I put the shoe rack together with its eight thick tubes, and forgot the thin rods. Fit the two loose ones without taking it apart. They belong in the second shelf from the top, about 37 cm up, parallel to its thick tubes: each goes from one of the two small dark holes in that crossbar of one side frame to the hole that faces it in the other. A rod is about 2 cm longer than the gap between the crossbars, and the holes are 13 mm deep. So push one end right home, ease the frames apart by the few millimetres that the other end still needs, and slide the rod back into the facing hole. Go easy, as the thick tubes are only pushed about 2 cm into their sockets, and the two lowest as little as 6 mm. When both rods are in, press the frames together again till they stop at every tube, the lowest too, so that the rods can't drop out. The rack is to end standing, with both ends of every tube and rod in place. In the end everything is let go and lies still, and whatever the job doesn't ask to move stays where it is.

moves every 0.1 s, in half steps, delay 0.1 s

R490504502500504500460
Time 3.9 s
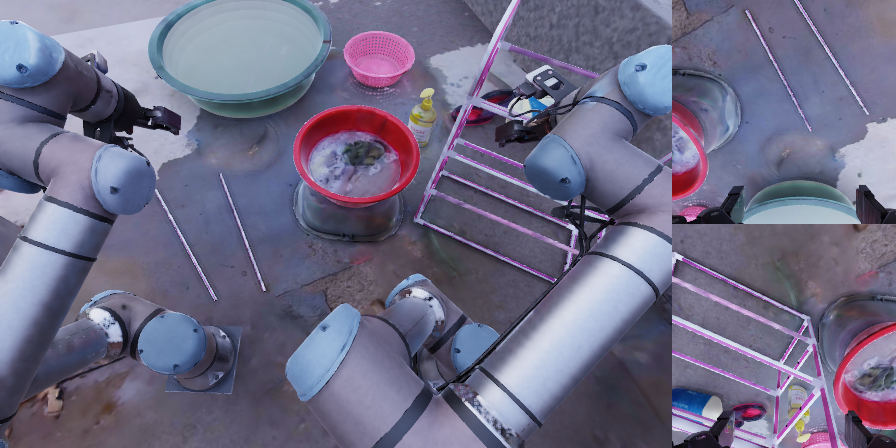C561 R603640373503588548400502504088 L419642378503589546400502503087

R482508505500508500460
R454520510498520502460
R431530515498530502490
R407540521498542504465
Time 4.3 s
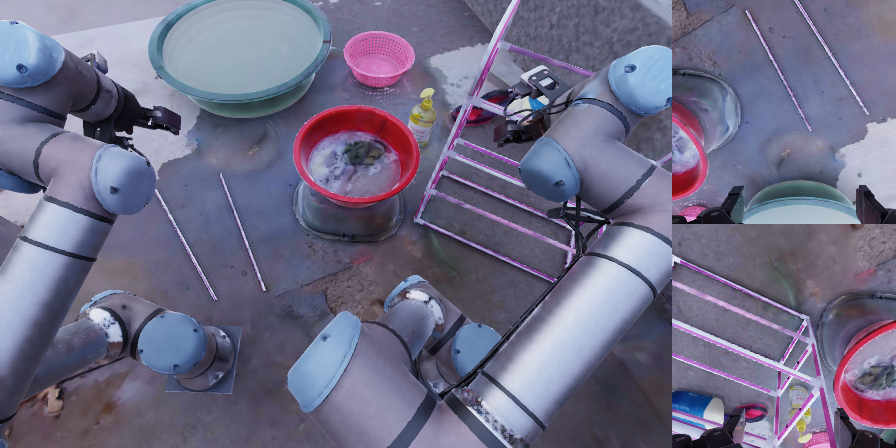C561 R600641374505588548400502508066 L419642378503589546400502503087

R391548525498548504480
R379554528498554506491
R369558531500558506491
R363560531500560506500
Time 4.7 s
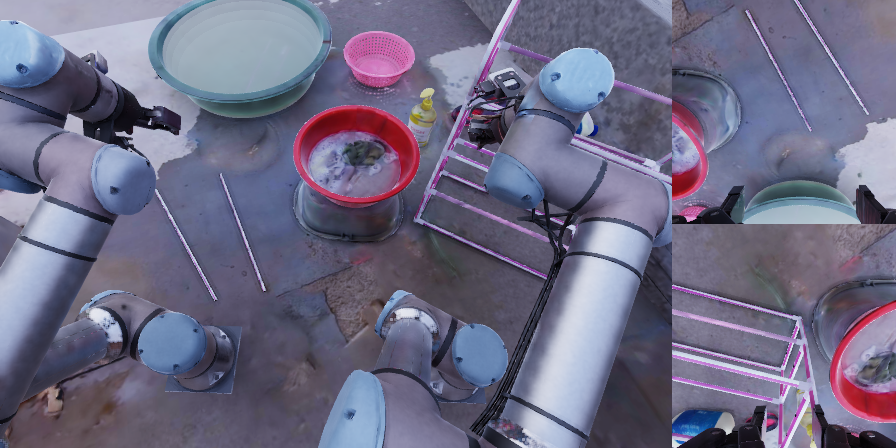C561 R588647377512589545403500526039 L419642378503589546400502503087

R357564533500562504500
R351566533500564504500
R348568536500566504500
R342568538500568504500
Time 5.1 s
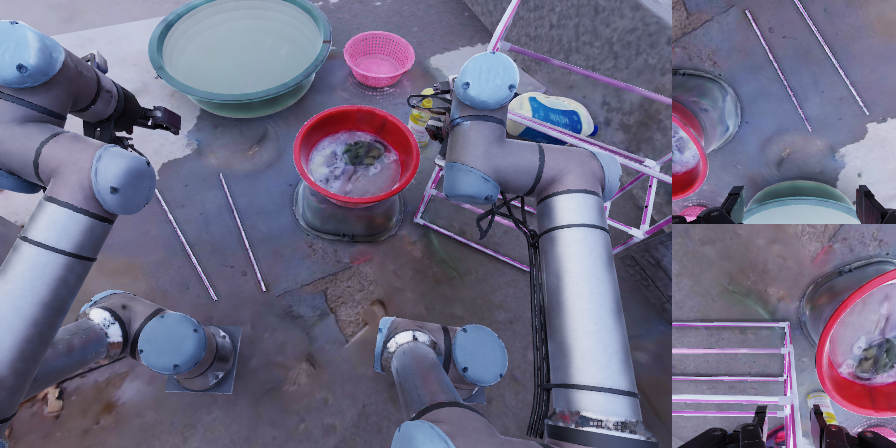C561 R571655381521590539414498550038 L419642378503589546400502503087

R336570540502570504500
R328576543502572502500
R320580543502574502500
R314584547500574502500
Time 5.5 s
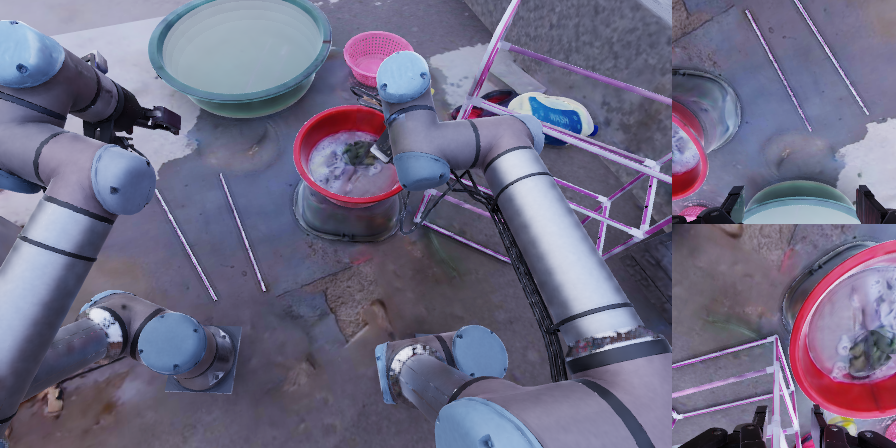C561 R552663386530590532432497573038 L419642378503589546400502503087

R310588550500576502500
R306592552500576500500
R306594552500578500500
R304596552500576498500
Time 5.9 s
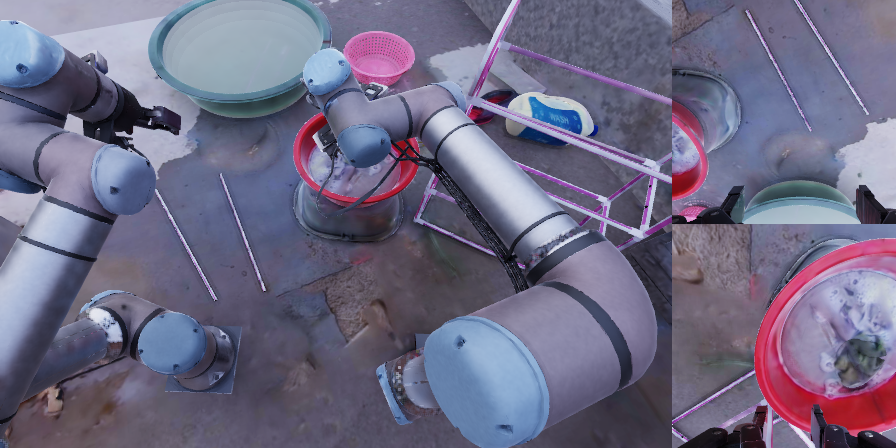C561 R530673392537591521458496591038 L419642378503589546400502503087

R304598554500576498500
R304602554500576498500
R307604556500574496500
R307608556500574496500
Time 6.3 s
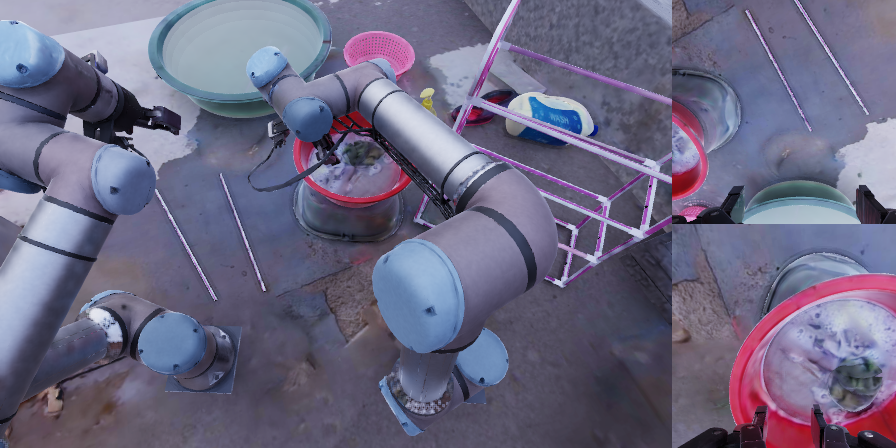C561 R507685399542590508489496599038 L419642378503589546400502503087

R309610556500572496500
R310614554500572498500
R312618553500572500500
R314624551504570504500
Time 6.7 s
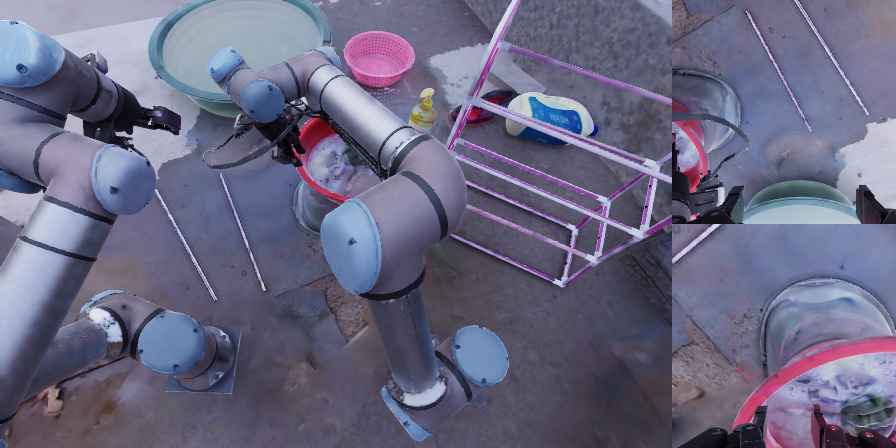C561 R483698406543590495519496598038 L419642378503589546400502503087

R316628551506570508500
R322638547513566515500
R326644543517566521500
R332652540521562527500
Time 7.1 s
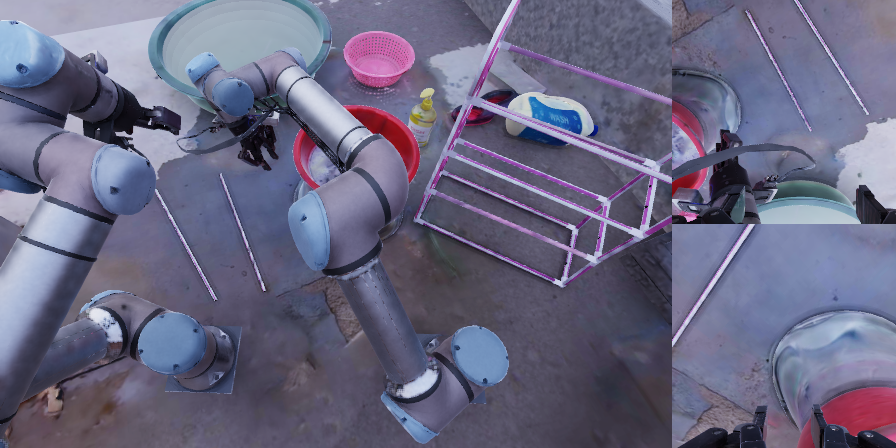C561 R461713412538592485547495588038 L419642378503589546400502503087

R336656538525560529500
R340662538528558533500
R344666536530558533500
R349666534532556536500
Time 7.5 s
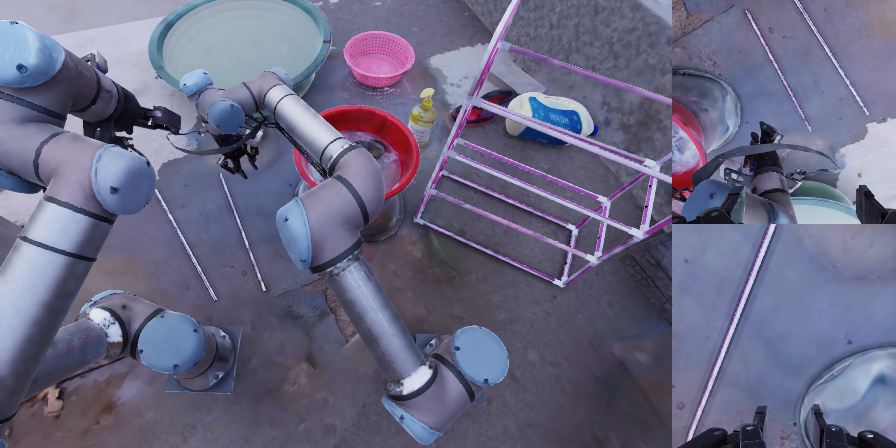C561 R442731417523597487568493573038 L419642378503589546400502503087

R355666531534554536500
R373652524534548534500
R389636520532542532500
R415606514525534527500
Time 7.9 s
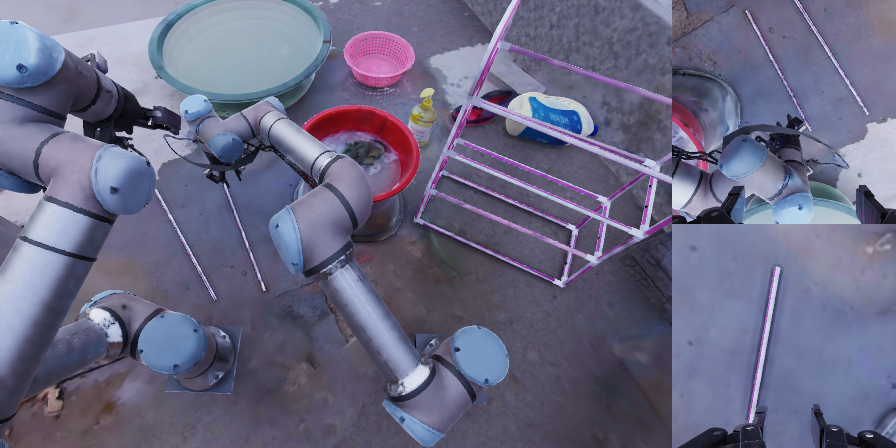C561 R424751422507600498584496554038 L419642378503589546400502503087

R436582509519524521500
R460554504511516513500
R476534501506510508500
R488520499502504504500
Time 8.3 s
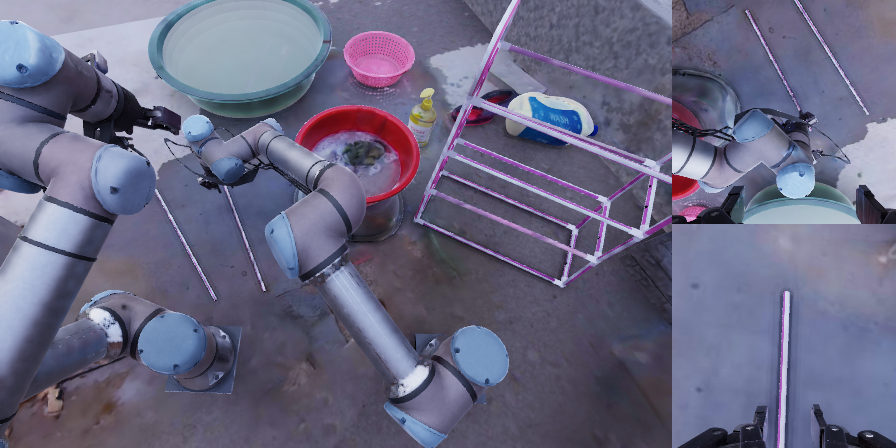C561 R416761423497600507590499544038 L419642378503589546400502503087

R494512498
R498508498
R498506498
R500504498
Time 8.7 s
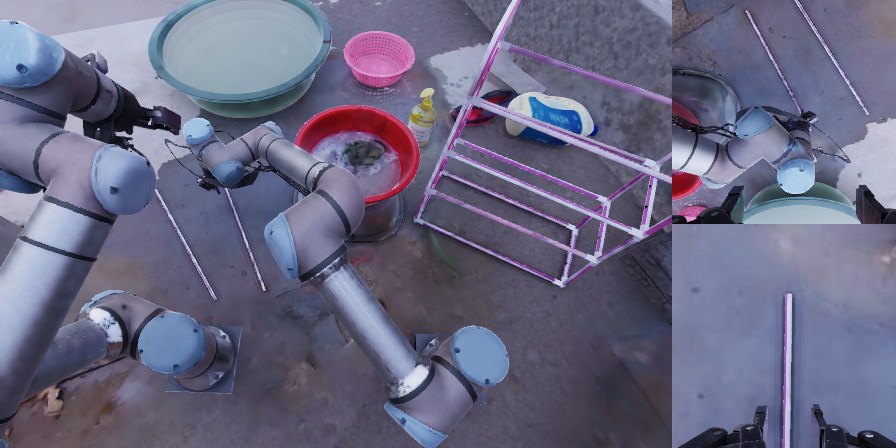C561 R415762423496600508590500543038 L419642378503589546400502503087

R500504498
R500504498
R500504498
R500504498
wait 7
R500508500
R500518502
R500544502
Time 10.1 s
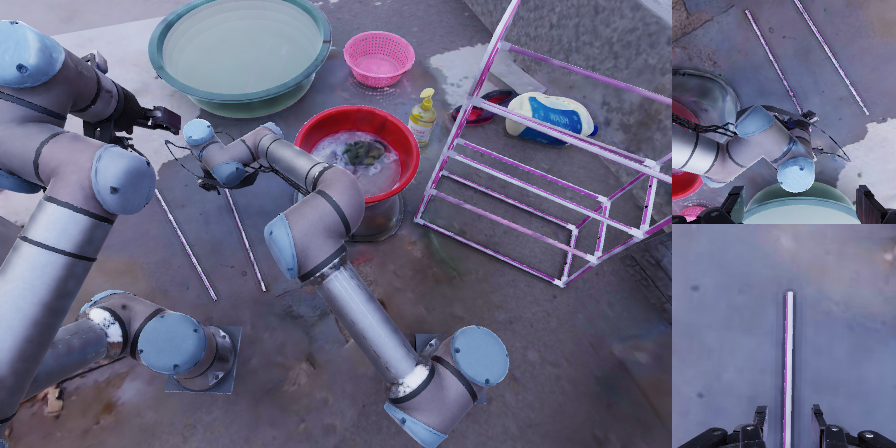C561 R415763423496600508590500543038 L419642378503589546400502503087

R502568504
R502588504
R500602506
R500590506
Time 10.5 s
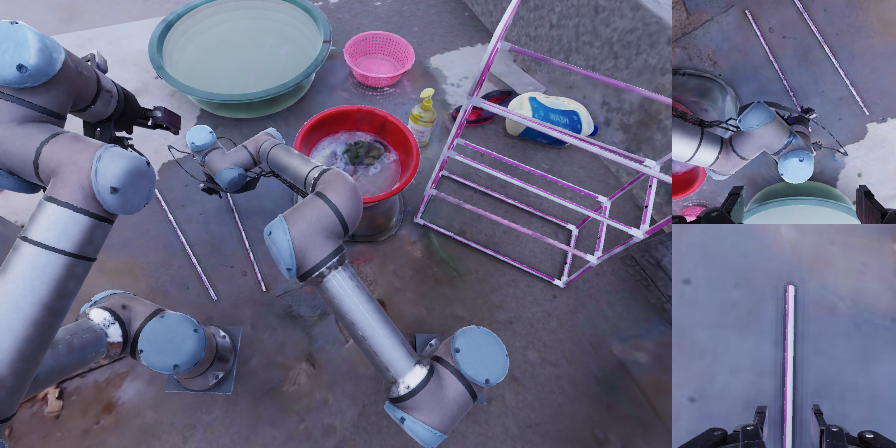C561 R415770423496600508590500543038 L419642378503589546400502503087

R500574508
R500548508
R500528506
R502514506
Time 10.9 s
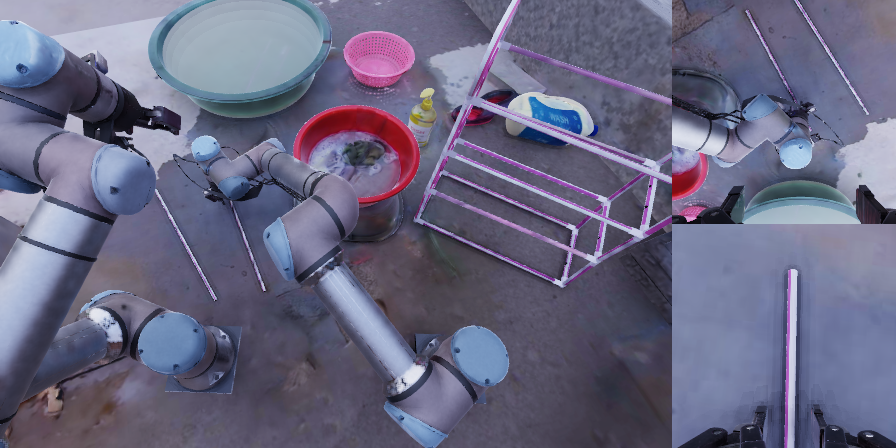C561 R414780423496600507590500543038 L419642378503589546400502503087

R502506506
R502500504
R500498504
R500496504
